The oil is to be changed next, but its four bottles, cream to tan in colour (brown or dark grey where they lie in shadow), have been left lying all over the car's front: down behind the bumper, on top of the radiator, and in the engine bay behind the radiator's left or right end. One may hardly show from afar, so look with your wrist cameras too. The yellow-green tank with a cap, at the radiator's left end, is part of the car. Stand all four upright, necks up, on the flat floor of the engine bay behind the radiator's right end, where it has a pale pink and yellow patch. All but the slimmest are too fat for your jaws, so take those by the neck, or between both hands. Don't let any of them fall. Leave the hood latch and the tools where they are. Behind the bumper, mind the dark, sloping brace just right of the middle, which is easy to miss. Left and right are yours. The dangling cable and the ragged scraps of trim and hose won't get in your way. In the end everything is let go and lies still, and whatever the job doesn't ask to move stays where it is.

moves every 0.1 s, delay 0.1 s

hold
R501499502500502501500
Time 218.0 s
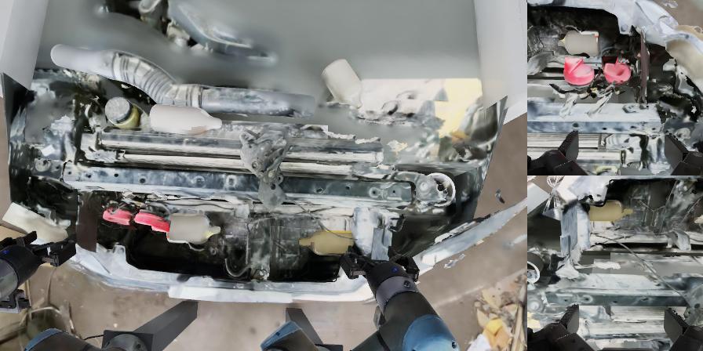C578 R561709250499588547400496504087 L382708259504589546400500507088

R502498504500504503500
R504496508499507505500
R505494510499508506500
R505493513499510508500
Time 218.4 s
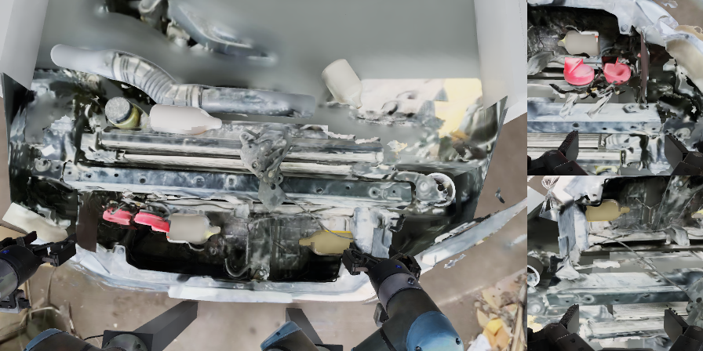C578 R562708251498588547401492510087 L382708259504589546400500507088

R506493514499512509500
R507493517498514510500
R508493519498516511500
R509493521497517512500
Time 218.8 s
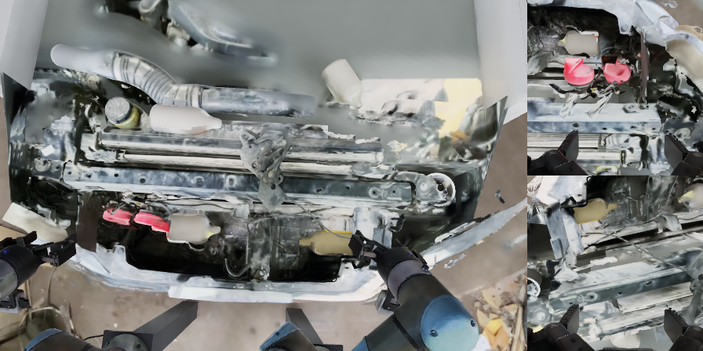C578 R564706257495589545405481526087 L382708259504589546400500507088

R510493524497519513500
R510494526497520514500
R511495528496521514500
R511496530496521515500
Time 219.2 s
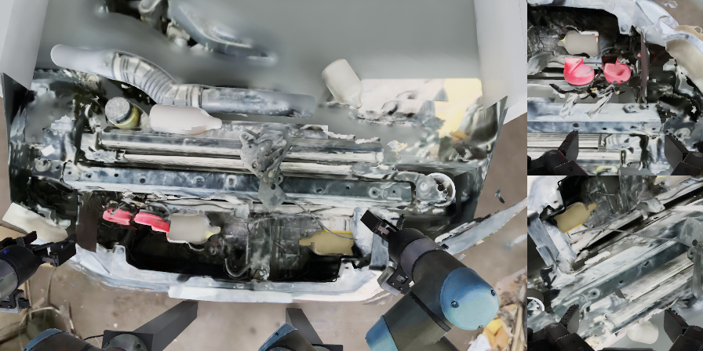C578 R568704267490589544421466551087 L382708259504589546400500507088

R511497532495522515500
R510500533495523515500
R510501535494524515500
R510503536493524515500
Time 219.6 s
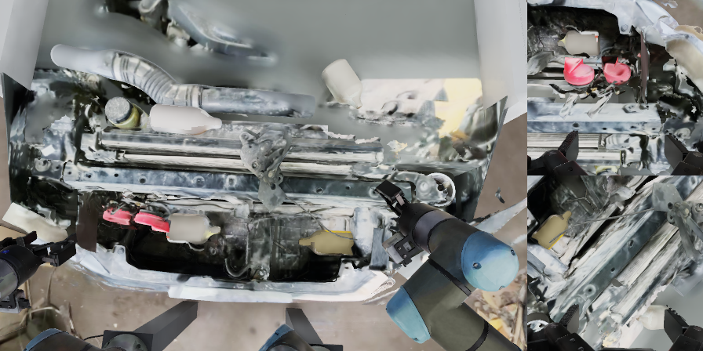C578 R572704277486590541443458571087 L382708259504589546400500507088

R510504537493525515500
R508506537493525515500
R508508537492525515500
R507510538492524514500
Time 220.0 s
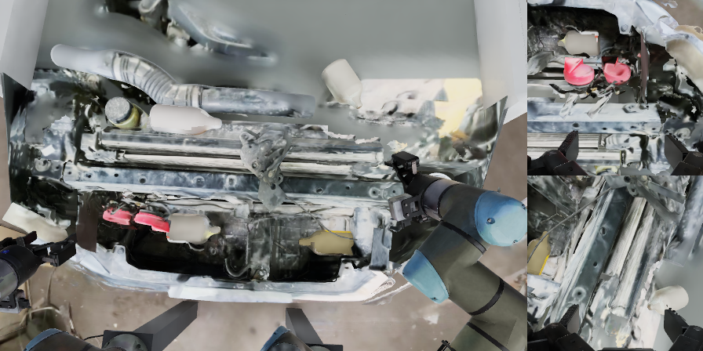C578 R575705290481590538476458588087 L382708259504589546400500507088

R506512537491524513500
R505514537492524513500
R505514536492523512500
R504516535492522512500
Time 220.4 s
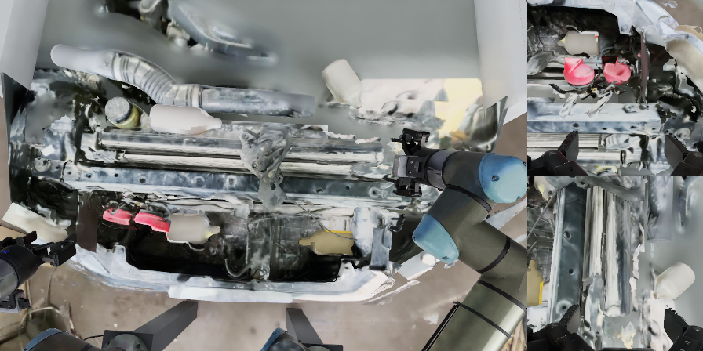C578 R578710304477591535511467594087 L382708259504589546400500507088

R502515533491521511500
R501516531491520510500
R500516529492519509500
R500517527493517508500
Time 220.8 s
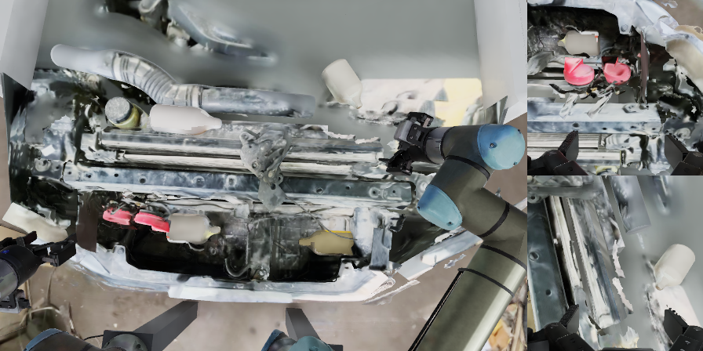C578 R579716316474591532540480590087 L382708259504589546400500507088

R500516525493516508500
R500515523494514507500
R499513520494512506500
R499511516495510504500
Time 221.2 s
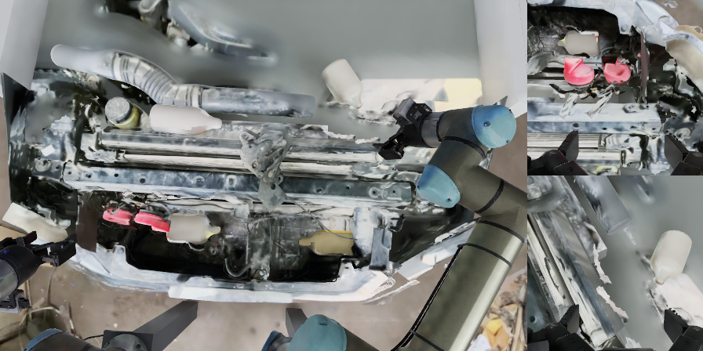C578 R579722324471591529558492581087 L382708259504589546400500507088

R498509513496508504500
R499507509497506503500
R499504506499504502500
R500501503
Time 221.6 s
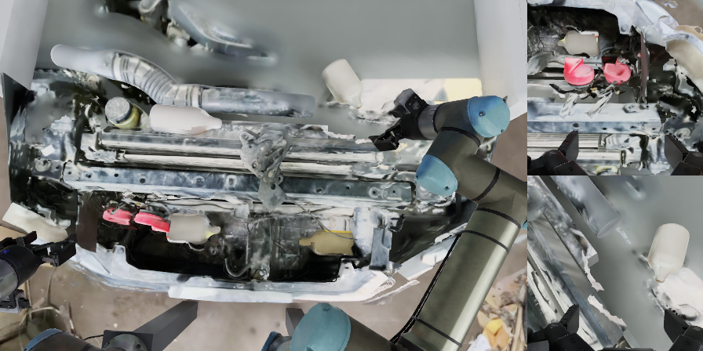C578 R579725329469591528566499575087 L382708259504589546400500507088

hold
hold
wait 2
R502507509499502501500
R509530531497508504500
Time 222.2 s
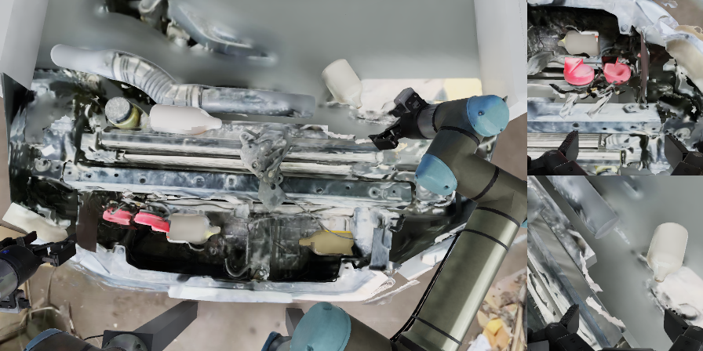C578 R579725329470591528567499574087 L382708259504589546400500507088

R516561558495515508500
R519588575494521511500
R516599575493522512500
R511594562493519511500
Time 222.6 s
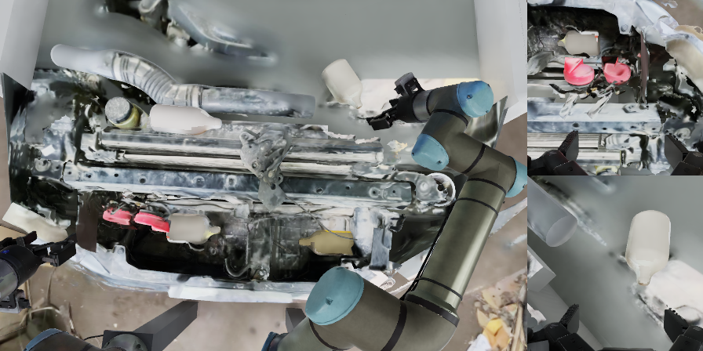C578 R584748349466589529579511560087 L382708259504589546400500507088

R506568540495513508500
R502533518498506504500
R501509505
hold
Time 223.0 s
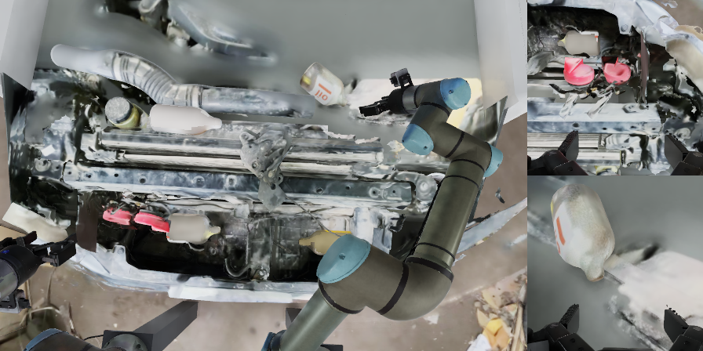C578 R586769363462588530586521547087 L382708259504589546400500507088

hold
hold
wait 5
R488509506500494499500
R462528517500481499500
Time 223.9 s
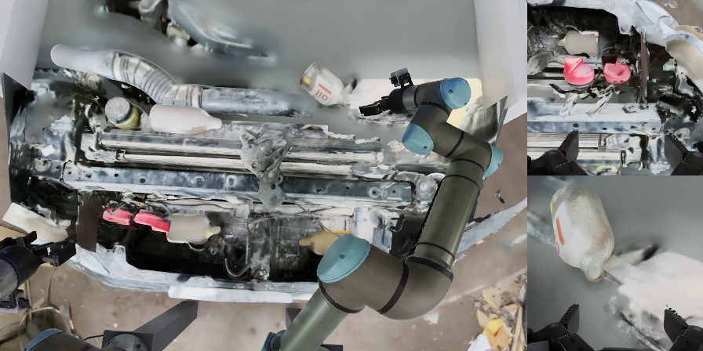C578 R586770363462588529586521547087 L382708259504589546400500507088

R437546525500470500500
R440543522500472500500
R466524511500485500500
R490507503500496500500
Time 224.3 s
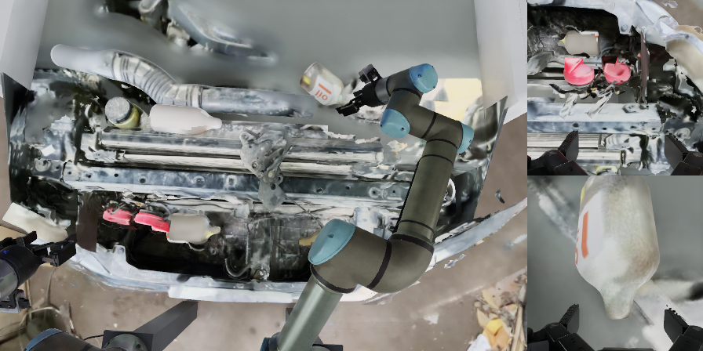C578 R568783370455588517568521571087 L382708259504589546400500507088

hold
hold
hold
hold
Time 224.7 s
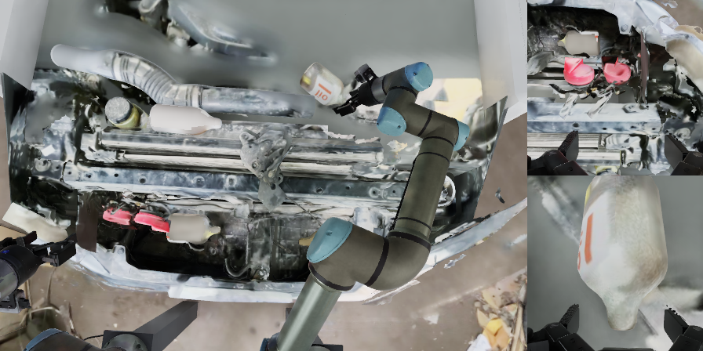C578 R567784371455588516566521572087 L382708259504589546400500507088

R500501499500500500460
R500500499500500500460
R500500500500500500460
R500497501500500500460
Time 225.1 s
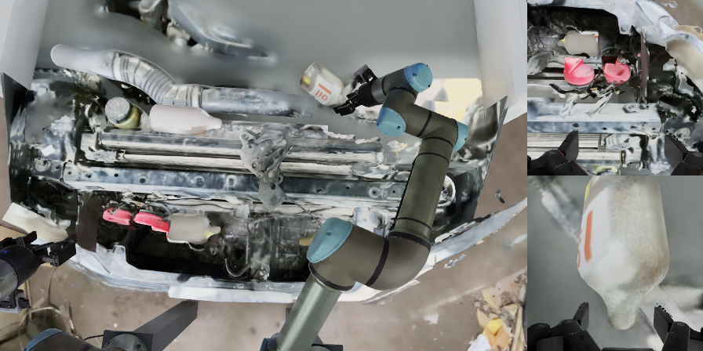C578 R567784371455588516567521572054 L382708259504589546400500507088

R500498501500500500460
R500500500500500500460
R500501500500500500465
R500501499500500500466
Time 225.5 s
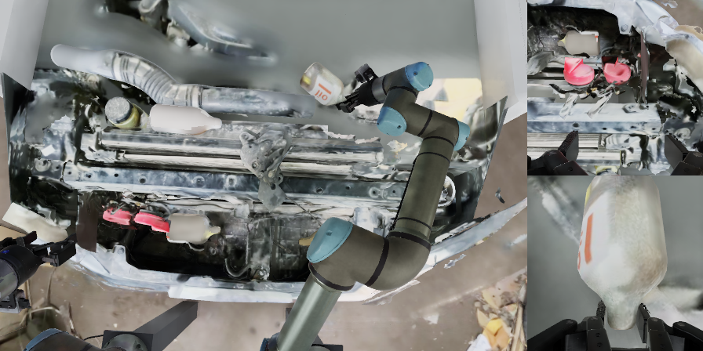C578 R567784371455588516567521572035 L382708259504589546400500507088

R500501499500500500466
hold
hold
hold
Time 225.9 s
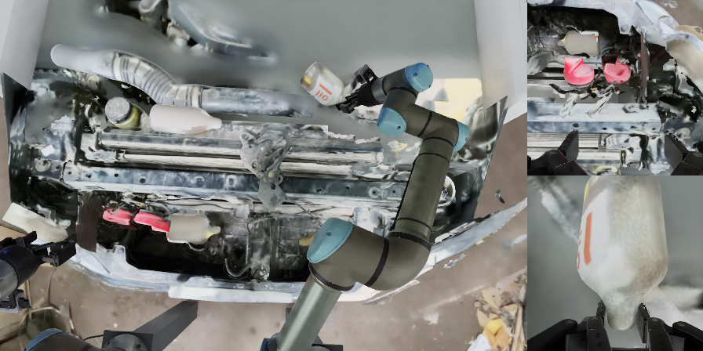C578 R567784371455588516567521572034 L382708259504589546400500507088

hold
R502494499498499496490
R504490497496498492490
R507483496495498487490
R508481495494497486490
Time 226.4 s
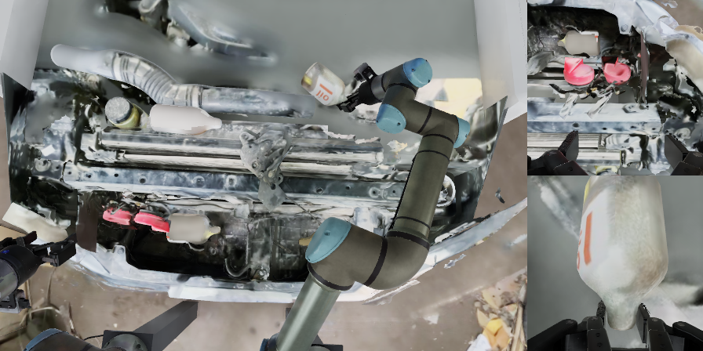C578 R568781370462592512567518572034 L382708259504589546400500507088

R511476493494497483490
R512472493493496481490
R511476491493496480490
R511472492493496480490
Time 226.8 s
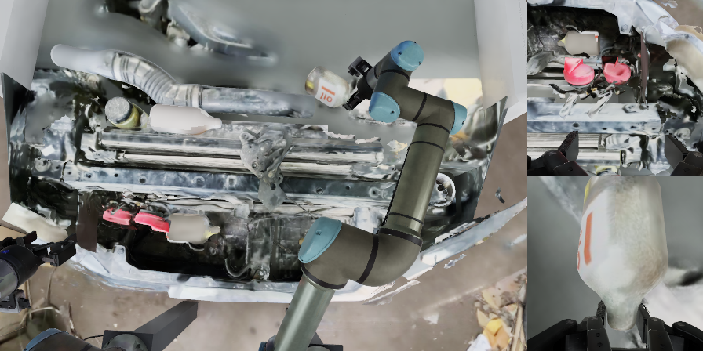C578 R573772367484599502567509574034 L382708259504589546400500507088

R510478489493495480490
R510478489493495480490
R508481488492494480490
R508481489492494480490
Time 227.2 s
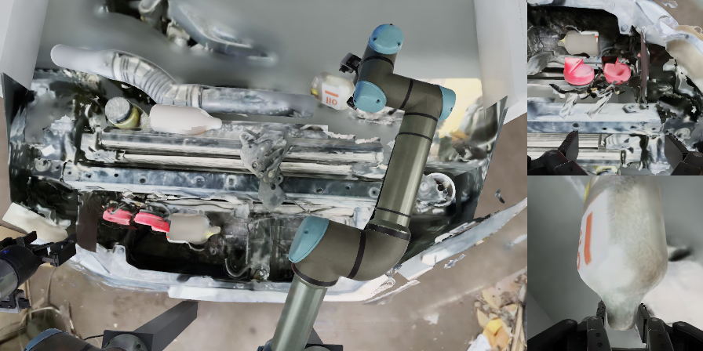C578 R577764363510599493563500577034 L382708259504589546400500507088

R505485489492494481490
R503488489492494482490
R500490491493495485490
R500490492493495486490
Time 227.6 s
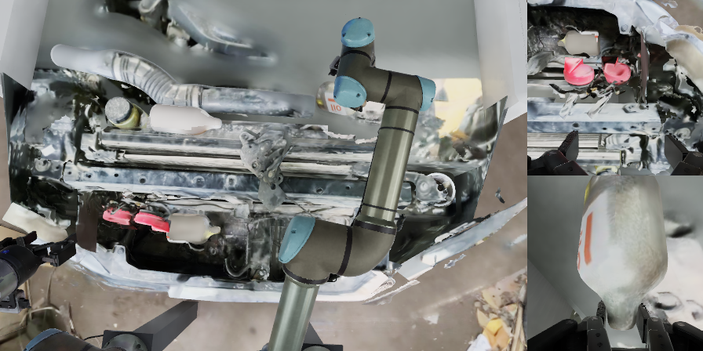C578 R578760359533593484556494582034 L382708259504589546400500507088

R499490493495496488490
R498489494495497490490
R498490495497498493490
R498489497498498494490
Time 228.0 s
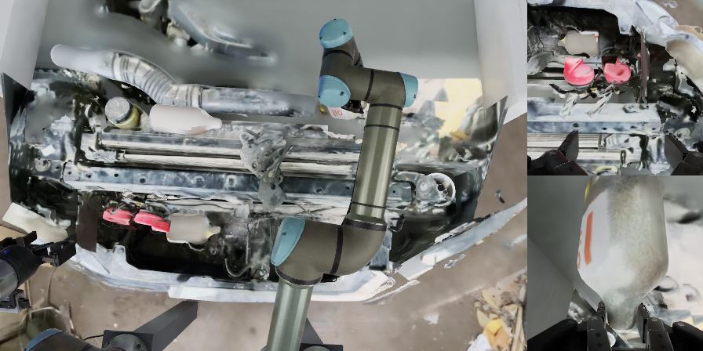C578 R578756356545587480552492585034 L382708259504589546400500507088

R498491495497497494490
R497485495498497493490
R495482493496496491490
R493481492496494489490
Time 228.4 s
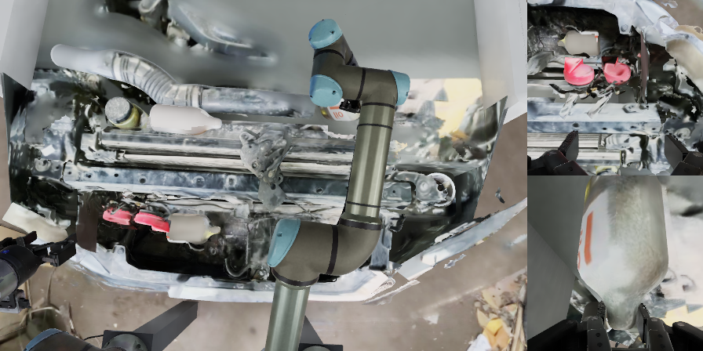C578 R577753355552583479549492587034 L382708259504589546400500507088

R489480492494490488490
R487485492494488488490
R490487498495484490490
R494491502496481493490
